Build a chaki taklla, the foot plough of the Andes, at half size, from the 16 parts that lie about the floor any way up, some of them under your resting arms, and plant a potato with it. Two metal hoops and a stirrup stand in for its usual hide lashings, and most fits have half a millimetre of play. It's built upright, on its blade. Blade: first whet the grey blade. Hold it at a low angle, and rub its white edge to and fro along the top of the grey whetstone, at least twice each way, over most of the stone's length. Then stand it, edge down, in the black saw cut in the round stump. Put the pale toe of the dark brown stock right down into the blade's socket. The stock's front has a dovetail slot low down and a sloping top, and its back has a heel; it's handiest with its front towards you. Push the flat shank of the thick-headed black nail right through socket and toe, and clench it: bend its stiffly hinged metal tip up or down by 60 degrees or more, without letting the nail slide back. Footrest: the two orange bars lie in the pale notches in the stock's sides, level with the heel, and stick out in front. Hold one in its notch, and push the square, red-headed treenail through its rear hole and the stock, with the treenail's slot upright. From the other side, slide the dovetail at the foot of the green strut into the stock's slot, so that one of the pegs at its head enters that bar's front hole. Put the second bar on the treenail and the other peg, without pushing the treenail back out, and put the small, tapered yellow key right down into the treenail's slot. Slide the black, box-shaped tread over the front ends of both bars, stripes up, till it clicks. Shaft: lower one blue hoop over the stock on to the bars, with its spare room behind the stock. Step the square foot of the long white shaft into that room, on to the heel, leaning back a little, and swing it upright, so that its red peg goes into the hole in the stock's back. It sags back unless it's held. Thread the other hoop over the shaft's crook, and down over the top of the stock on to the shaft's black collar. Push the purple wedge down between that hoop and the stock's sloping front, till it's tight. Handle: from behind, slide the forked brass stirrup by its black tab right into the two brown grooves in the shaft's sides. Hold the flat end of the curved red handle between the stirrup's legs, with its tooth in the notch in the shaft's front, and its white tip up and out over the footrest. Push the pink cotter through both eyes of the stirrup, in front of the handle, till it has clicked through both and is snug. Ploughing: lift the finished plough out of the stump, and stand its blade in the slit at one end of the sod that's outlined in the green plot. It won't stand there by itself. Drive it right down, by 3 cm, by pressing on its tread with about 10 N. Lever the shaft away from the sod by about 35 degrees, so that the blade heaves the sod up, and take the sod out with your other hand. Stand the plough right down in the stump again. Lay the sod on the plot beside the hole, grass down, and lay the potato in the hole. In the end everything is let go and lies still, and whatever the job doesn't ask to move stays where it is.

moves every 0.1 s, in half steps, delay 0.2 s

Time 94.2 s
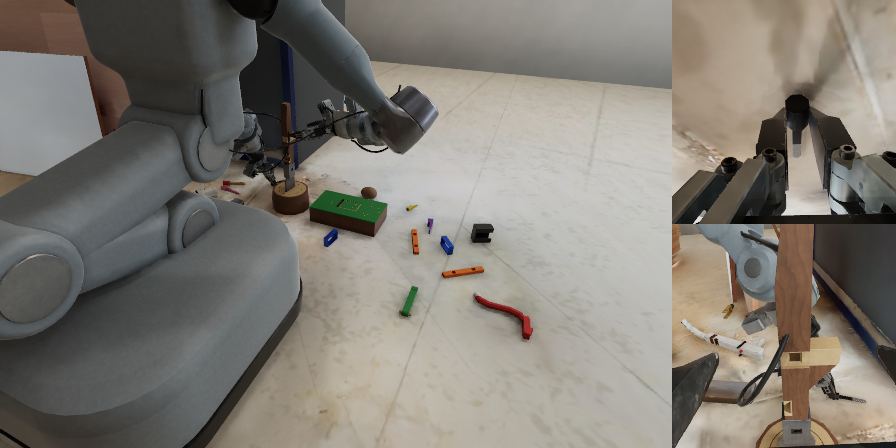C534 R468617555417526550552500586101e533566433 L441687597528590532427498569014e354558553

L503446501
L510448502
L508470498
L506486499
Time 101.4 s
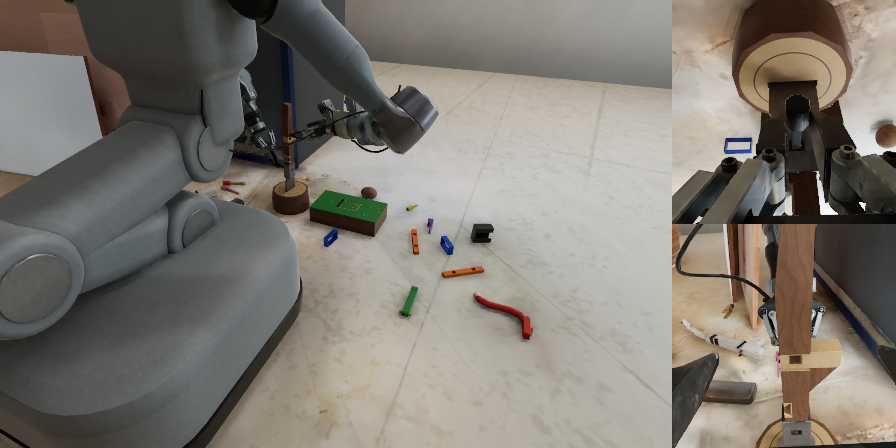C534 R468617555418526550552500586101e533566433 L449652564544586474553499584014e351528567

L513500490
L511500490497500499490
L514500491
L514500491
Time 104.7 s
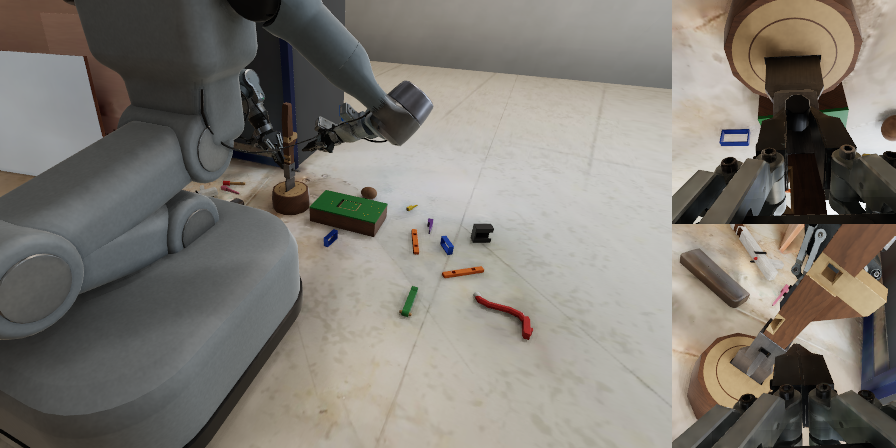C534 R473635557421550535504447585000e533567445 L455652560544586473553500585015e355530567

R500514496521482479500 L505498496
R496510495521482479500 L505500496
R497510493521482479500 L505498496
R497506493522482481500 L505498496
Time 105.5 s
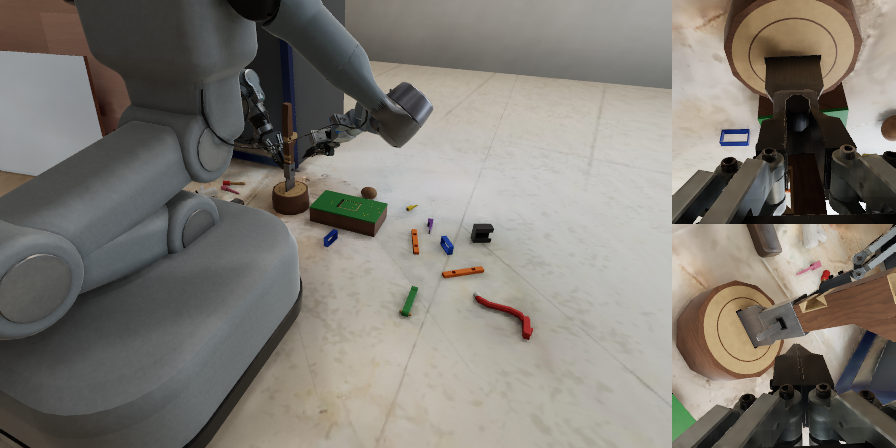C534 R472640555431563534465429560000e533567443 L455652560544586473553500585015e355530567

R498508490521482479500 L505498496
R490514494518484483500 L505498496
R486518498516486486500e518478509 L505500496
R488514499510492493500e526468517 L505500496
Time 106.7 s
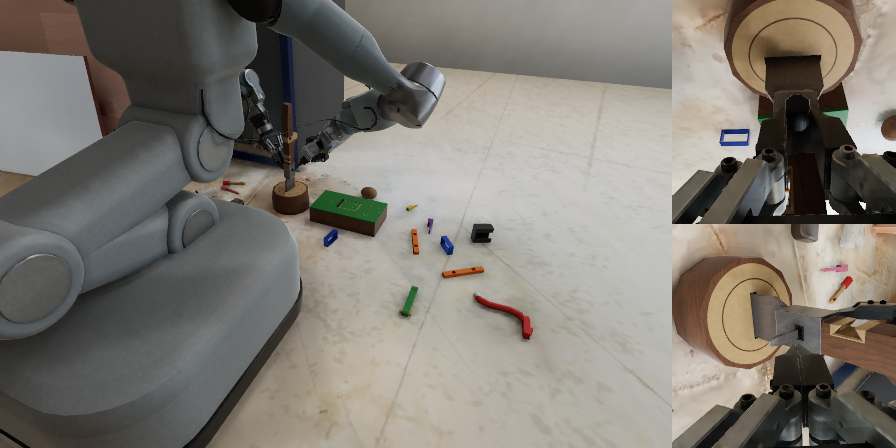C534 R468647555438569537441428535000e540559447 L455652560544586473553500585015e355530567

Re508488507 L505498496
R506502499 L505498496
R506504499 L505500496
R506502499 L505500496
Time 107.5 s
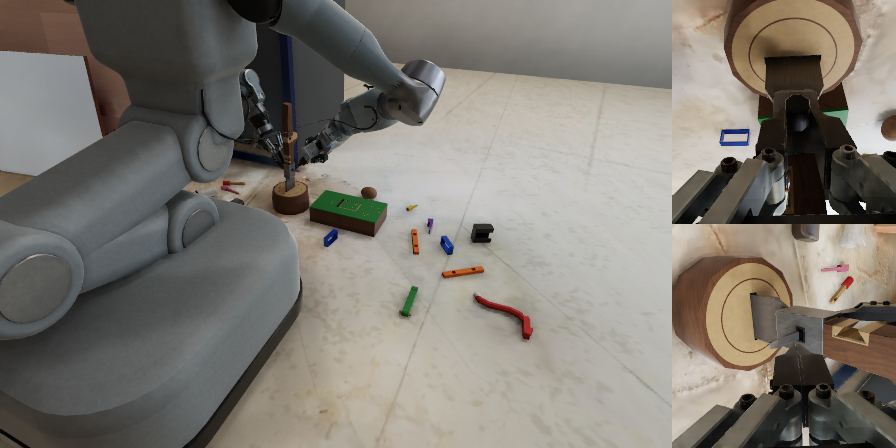C534 R468647555438569537441428535000e540558448 L455652560544586473553500585015e355530567

L505500496
L505500496
L505498496
L505498496
L505498496
R503506501 L505498496
R503514501 L505498496
R503518501 L505498496
R496518500e506488517 L505498496
R495516498e509484518 L505498496
R502512499 L505500496
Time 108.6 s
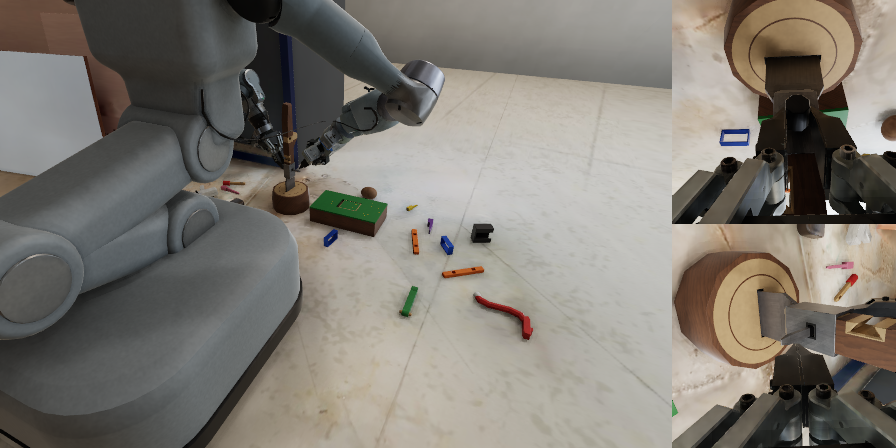C534 R468650555438569538441427535000e540558449 L455652560544586473553500585015e355530567

R503512501 L505500496
R503516501 L505498496
R500518500e503492516 L505498496
R497520499e505488520 L505498496
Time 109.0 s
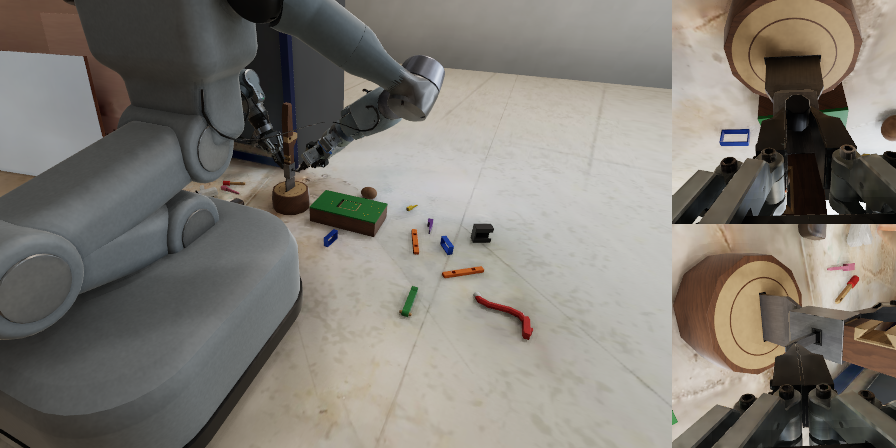C534 R468652556438568538441427535000e541556451 L455652560544586473553500585015e355530567

R496518500 L505498496
R494518501 L505498496
R491514504 L505498496
R489514505 L505498496
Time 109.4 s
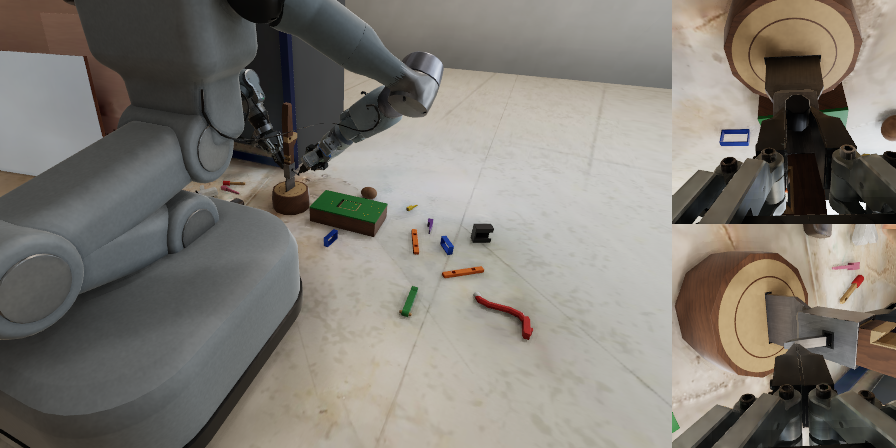C534 R467655556438569538441427535000e541556455 L455652560544586473553500585015e355530567

R489512505e500494520 L505498496
R486510504e501492522 L505498496
R485506505 L505498496
R482502509 L505498496
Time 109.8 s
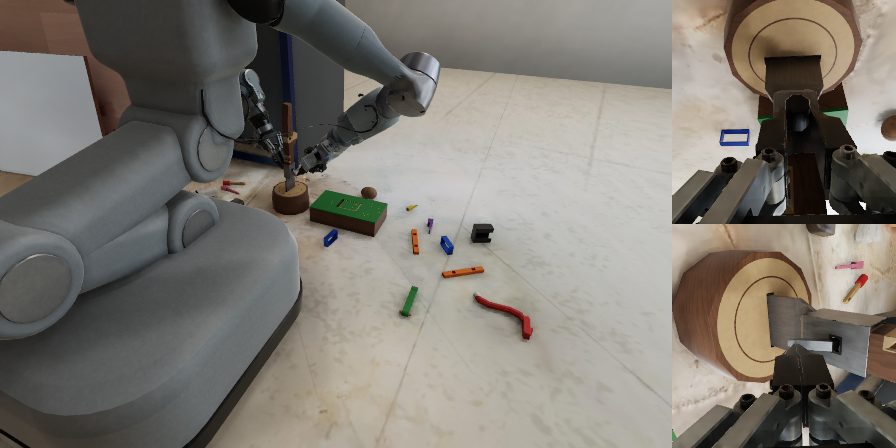C534 R466657557438569538441428536000e540556457 L455652560544586473553500585015e355530567

R480500509 L505498496
R480498509 L505498496
R486496507e502494513 L505498496
R488494503e503492512 L505498496
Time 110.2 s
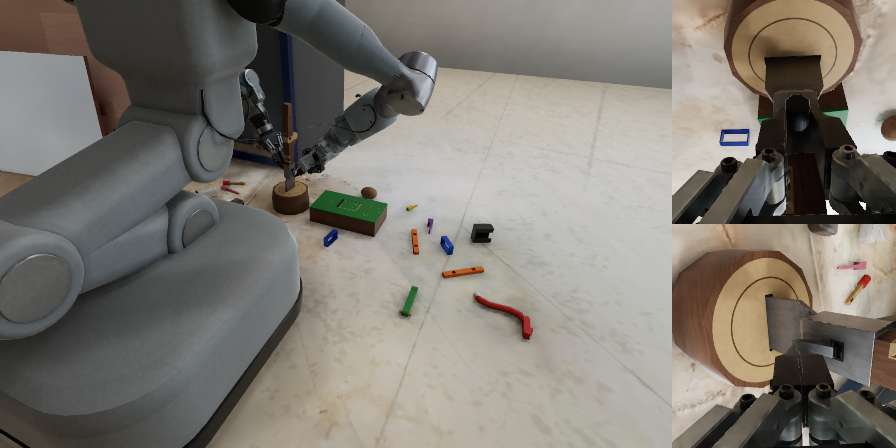C534 R464658558439570537440428536000e540556459 L455652560544586473553500585015e355530567

R490494502 L505498496
R490494502 L505498496
R490494502 L505498496
R490494502 L505498496
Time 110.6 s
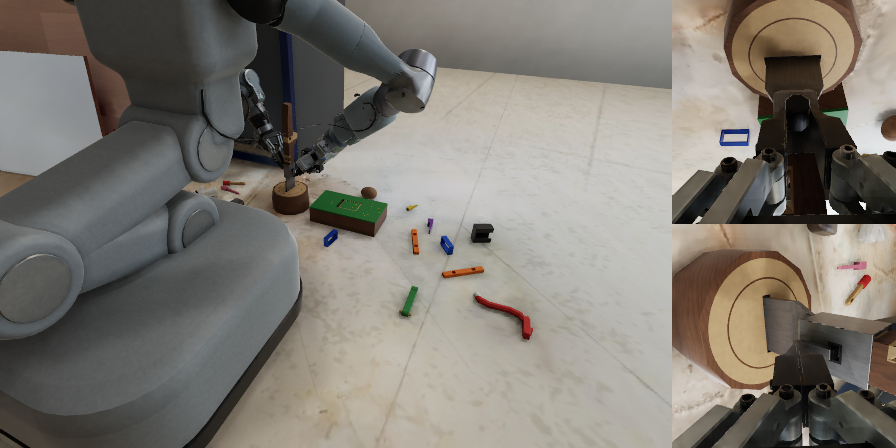C534 R464658558439570537440428536000e540555460 L455652560544586473553500585015e355530567

R490494502 L505498496
R493496503 L505498496
R495496503 L505498496
R504496498 L505498496
R509496496 L505498496
R512498492 L505498496
R513500494 L505498496
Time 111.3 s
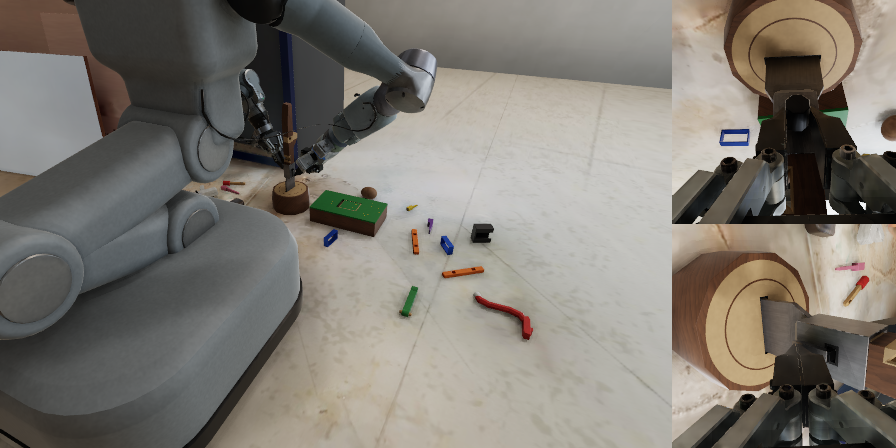C534 R463657558438569537441428536000e540555460 L455652560544586473553500585015e355530567

R516504492 L505498496
R523506492 L505498496
R526506490e513480500 L505500496
R520506491e511480504 L505500496
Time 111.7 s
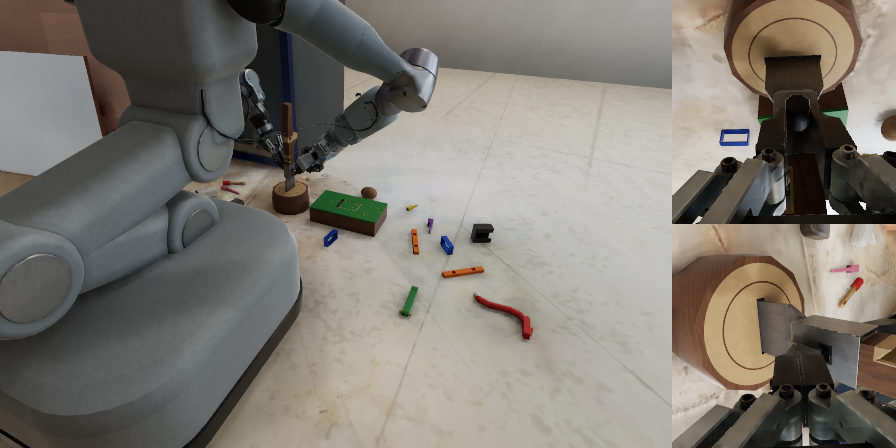C534 R464656557437568537441427535000e541554459 L455652560544586473553500585015e355530567

R517506494 L505498496
R512506497 L505498496
R512506497 L505500496
R512506497 L505500496
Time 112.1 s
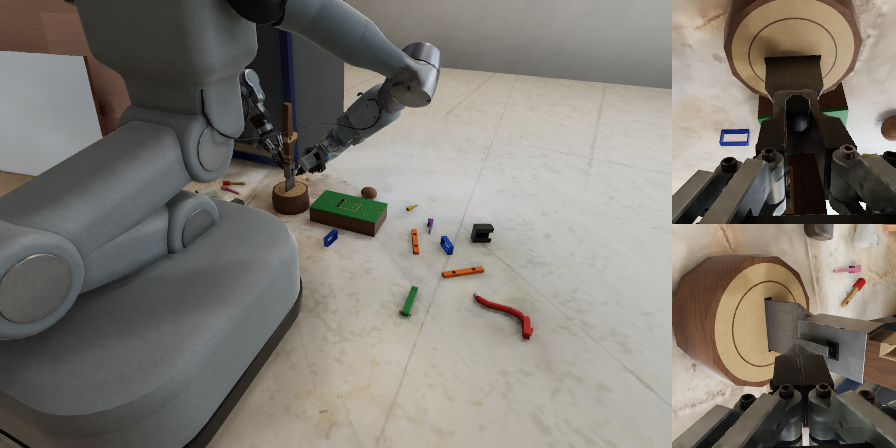C534 R465656556437568537441427535000e542552460 L455652560544586473553500585015e355530567

R512506497 L505498496
R512508497 L505498496
R513508498 L505500496
R510506498 L505500496
R510506498 L505498496
R510506498 L505498496
R510506498 L505500496
R510506498 L505500496
R506504499 L505498496
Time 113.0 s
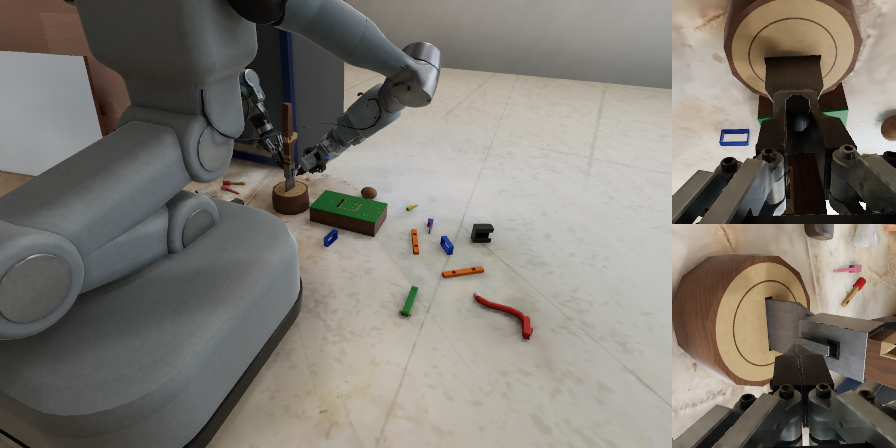C534 R466656556437568537441427535000e542552460 L455652560544586473553500585015e355530567

R504502498 L505498496
L505500496
L505500496
L505498496
L505498496
L505500496499502498517
L505500496499502498517
L503500496500500500514
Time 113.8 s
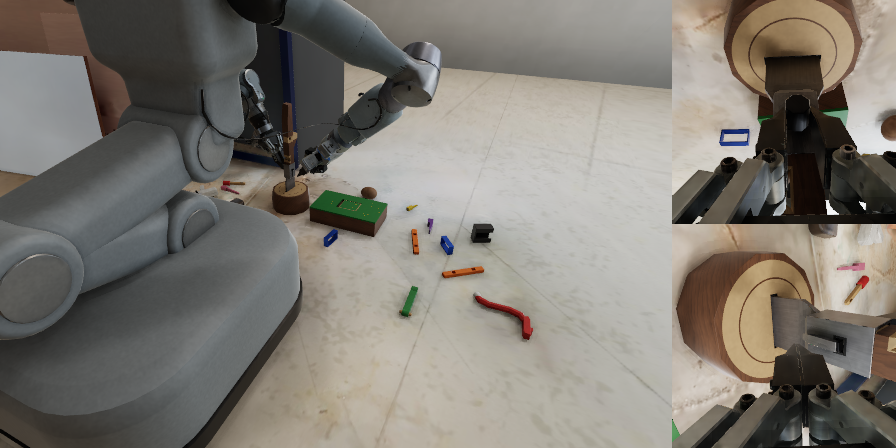C534 R467657556438569537441428535000e542552460 L455652560544586473553500585015e355530567

L497500504501498502505
L497500504
L498498505
L498498505
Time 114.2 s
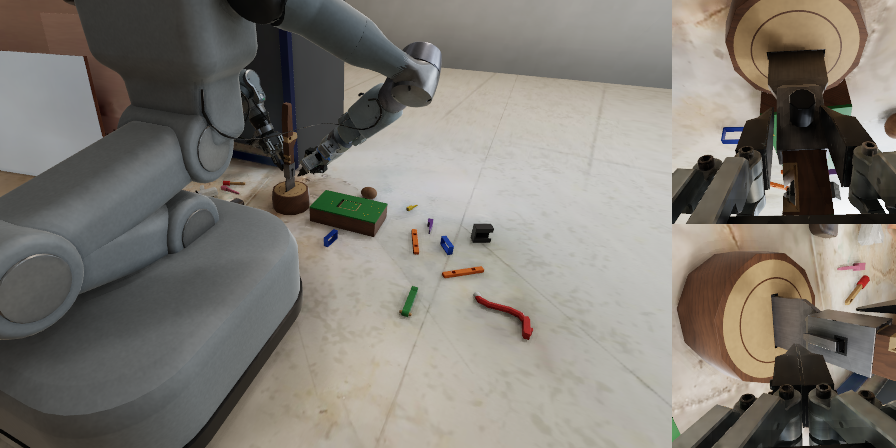C534 R467657556438569537441428535000e543551459 L456652558544585472554500584031e355530567

L498500505
R517482490501500502500 L492484511
R536462478 L484470514
R555466476503502501540 L478462519
R556476478503500501540 L478462519
R562488473501500502540 L477462517
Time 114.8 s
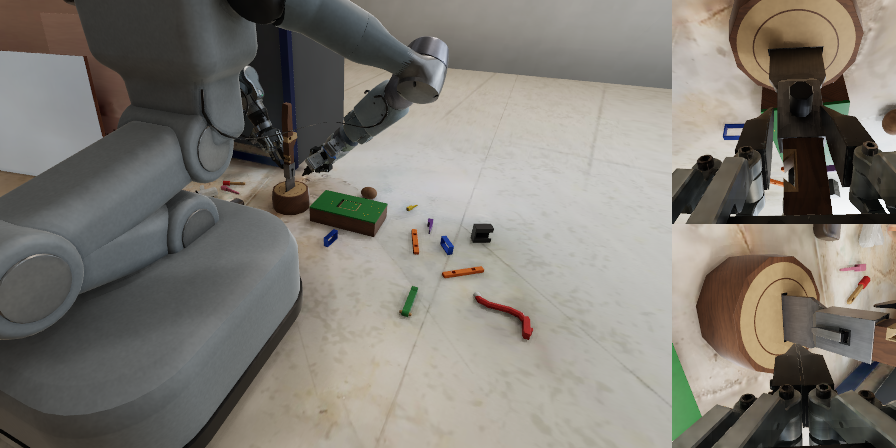C534 R473654553438569538441428535004e545548455 L454648559544585472554500584031e353528567

R538492487501502502535 L484478514
R541502485499500498523 L478488515502500499533
R551502476500498496512e514470491 L467488515500500500533
R572506470499500494500e516464488 L457488522501500502523
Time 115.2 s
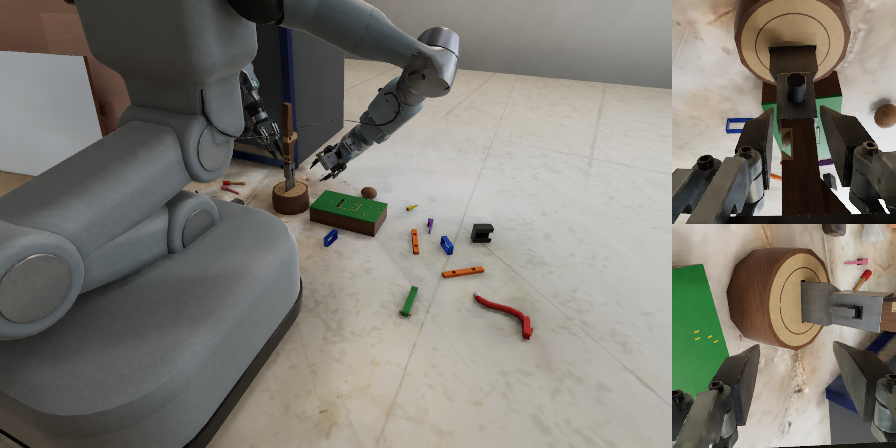C534 R482651548437568538441427535055e548543450 L451642561544585472554499584036e349524567

R547504482 L473492517501500502506
R540506481500498491500 L479496512
R549510472500494487500 L478496510
R563514466499494485500 L474496515
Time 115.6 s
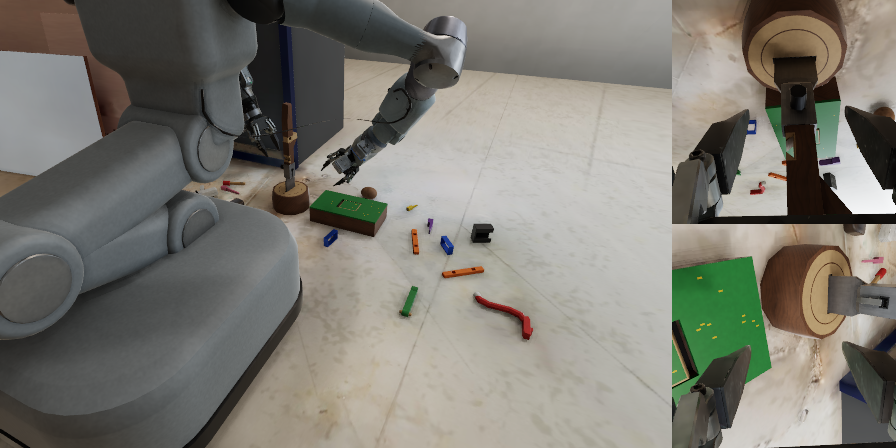C534 R493652543440571537438430535062e551539447 L446640564544585472554500584063e345521566

R537508480500496491500 L481498511
R537510480499496489500 L488500508
R549514472501494484500e508474494 L491502504
R561516465500494482500e510470489 L493502503
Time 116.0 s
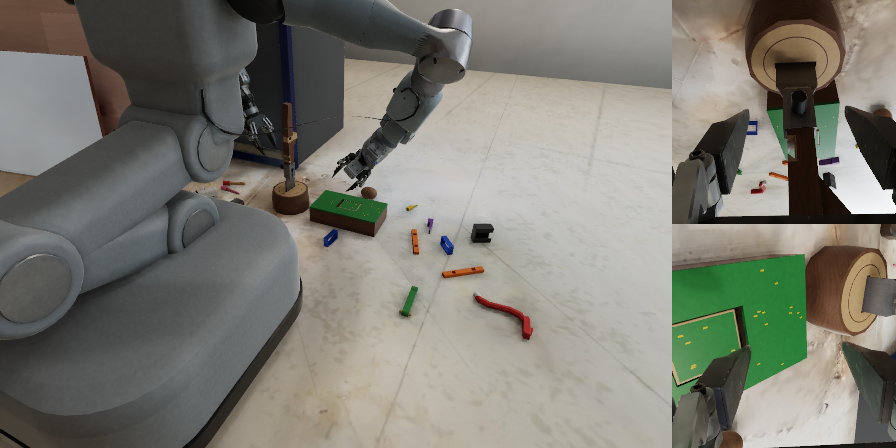C534 R503655537446577535430436532062e552535444 L443639565544585472554500584063e343521566

R535508477499496489500 L494502505
R533508480501496488500 L495500504
R547514473501494484500 L497500504
R560518463500494480500 L497500504
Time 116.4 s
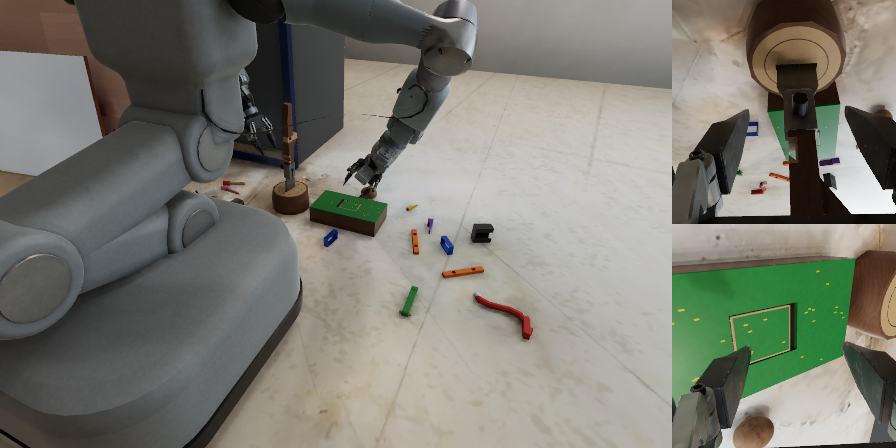C534 R513658531453582533422444529062e553531442 L443640565544585472554500584063e342520566

R536510478498496487500 L495500504
R534510479499496489500 L495500504
R547514473501494484500 L497502504
R560518463500494480500 L497502504
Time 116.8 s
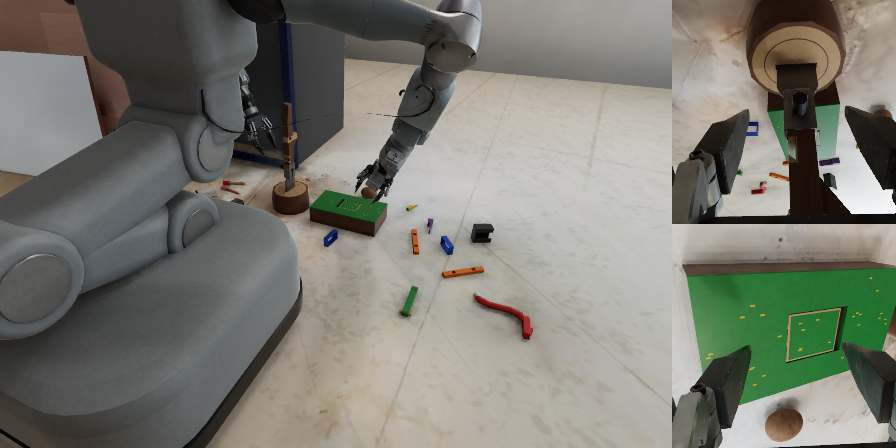C534 R523661525462587531415454526062e554529439 L443640565544585472554500584063e342520566

R535510477499496489500 L495502503
R533510480499496489500 L495502503
R549514472501494484500 L497502504
R560518463500494480500 L497500504
